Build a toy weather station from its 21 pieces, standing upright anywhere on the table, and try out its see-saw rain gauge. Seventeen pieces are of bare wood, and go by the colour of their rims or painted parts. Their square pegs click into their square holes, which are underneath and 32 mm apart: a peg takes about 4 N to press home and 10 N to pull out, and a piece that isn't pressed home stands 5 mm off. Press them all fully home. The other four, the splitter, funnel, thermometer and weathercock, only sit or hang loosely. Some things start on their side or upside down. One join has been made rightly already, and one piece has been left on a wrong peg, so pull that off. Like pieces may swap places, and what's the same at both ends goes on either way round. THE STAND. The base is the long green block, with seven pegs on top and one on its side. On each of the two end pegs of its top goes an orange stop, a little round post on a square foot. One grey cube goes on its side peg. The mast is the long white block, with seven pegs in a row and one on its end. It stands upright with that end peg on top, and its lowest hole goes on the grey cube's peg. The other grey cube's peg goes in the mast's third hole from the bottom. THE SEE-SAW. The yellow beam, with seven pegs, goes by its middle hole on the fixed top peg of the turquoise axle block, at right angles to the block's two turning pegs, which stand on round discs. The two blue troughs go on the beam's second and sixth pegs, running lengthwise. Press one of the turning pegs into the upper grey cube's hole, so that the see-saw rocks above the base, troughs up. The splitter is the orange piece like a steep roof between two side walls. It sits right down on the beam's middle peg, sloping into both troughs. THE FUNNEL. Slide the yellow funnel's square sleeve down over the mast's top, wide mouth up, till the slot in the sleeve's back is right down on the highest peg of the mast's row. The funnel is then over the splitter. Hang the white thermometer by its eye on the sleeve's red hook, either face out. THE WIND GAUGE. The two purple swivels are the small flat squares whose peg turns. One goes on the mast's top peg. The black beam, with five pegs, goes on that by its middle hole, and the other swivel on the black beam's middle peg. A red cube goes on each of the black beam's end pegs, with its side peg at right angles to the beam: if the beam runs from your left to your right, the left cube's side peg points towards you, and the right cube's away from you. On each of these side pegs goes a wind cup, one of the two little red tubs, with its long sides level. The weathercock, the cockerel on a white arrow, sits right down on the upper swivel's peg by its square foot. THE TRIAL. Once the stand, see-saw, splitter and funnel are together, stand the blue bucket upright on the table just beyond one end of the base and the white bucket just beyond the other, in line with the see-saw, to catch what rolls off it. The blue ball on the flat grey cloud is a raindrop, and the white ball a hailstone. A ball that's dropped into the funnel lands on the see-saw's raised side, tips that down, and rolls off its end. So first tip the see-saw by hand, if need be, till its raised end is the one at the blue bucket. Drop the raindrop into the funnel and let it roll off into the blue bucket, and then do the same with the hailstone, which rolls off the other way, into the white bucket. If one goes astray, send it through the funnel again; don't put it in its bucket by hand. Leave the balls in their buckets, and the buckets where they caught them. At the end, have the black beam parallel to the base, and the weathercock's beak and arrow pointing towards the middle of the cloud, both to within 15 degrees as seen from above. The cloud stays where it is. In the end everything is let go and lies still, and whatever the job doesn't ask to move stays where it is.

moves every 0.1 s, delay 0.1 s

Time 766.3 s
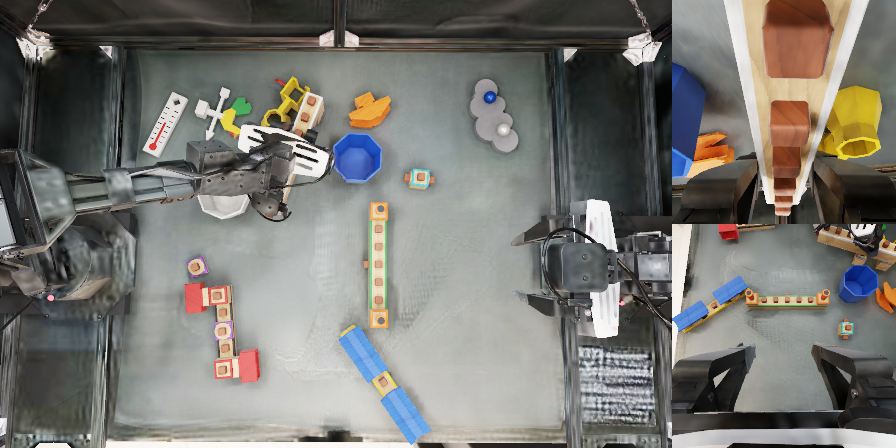C584 R560651250443582499499498400055 L488704314521584550594497466031

L496507498
L497505498
L496505498
L497506498
L497505498
L497505498
L497505498
L498505498
L498505498
L498505498
L498505498
L498505498
L498505498
L498505498
L499500499
L500496500500500500490
L510490496500500501490
L519484493500500502490
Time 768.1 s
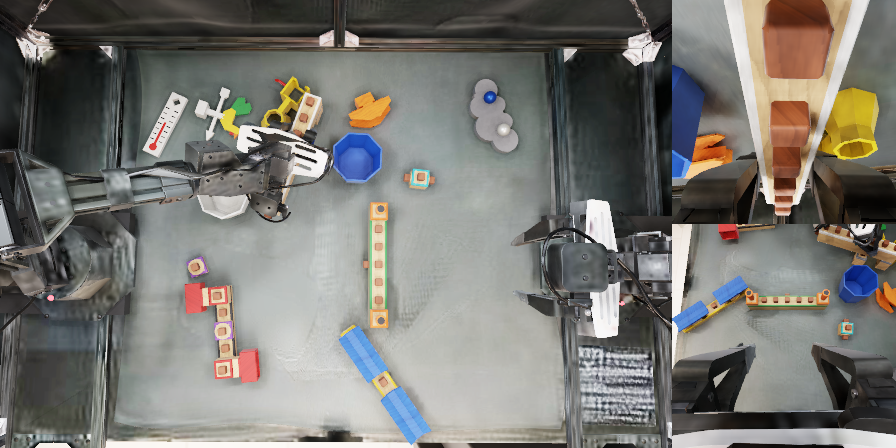C584 R560651250443582499499498400055 L487704313520585549594497467031

L518485494
L516487495
L509493500
L506496502501502497490
